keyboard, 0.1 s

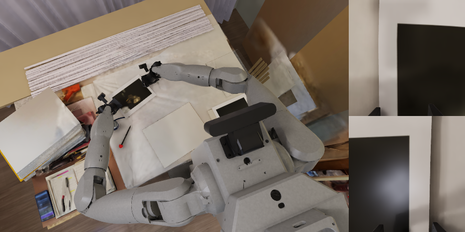R -179 1206 543, -47 88 -5, 71 41 57, 34. L -354 1207 402, 4 87 50, 71 -37 60, 33. Camera 1228, 1 97 26, 100 -1 0

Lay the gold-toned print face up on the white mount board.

R> d1 r7 x1 L> d1 r9
